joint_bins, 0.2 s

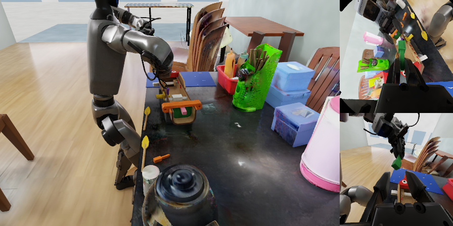R joints -67 -86 101 -33 48 -39 10, 177 -14 228, 14 99 -6, 98 -14 11, 33. L joints -79 96 -83 -24 -18 -38 -29, 197 63 236, 4 -85 -52, -54 42 -73, 9. Camera -124 -886 519, 33 78 -54, 92 -39 0

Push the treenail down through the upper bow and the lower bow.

142 137 121 140 94 109 101 106 135 124 121 140 104 114 120 0
